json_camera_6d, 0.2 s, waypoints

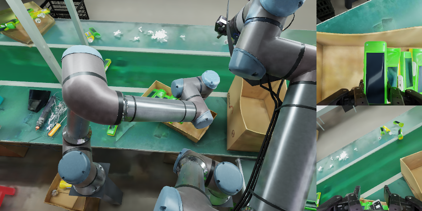R 247 -239 635, 3 -10 99, 84 55 3, 49. L 160 31 986, -18 46 87, -80 -58 14, 40. Camera 936, 1 -57 -82
{"right": {"position": [0.247, -0.239, 0.635], "rotation": [0.549, -0.830, -0.097, 0.835, 0.549, 0.030], "gripper": 0.049}, "left": {"position": [0.160, 0.031, 0.986], "rotation": [-0.569, 0.674, -0.470, -0.802, -0.580, 0.138], "gripper": 0.040}}

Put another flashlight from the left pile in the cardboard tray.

{"right": {"position": [0.247, -0.239, 0.634], "rotation": [0.544, -0.833, -0.097, 0.838, 0.545, 0.026], "gripper": 0.049}, "left": {"position": [0.157, 0.042, 1.006], "rotation": [-0.564, 0.675, -0.476, -0.805, -0.579, 0.133], "gripper": 0.000}}
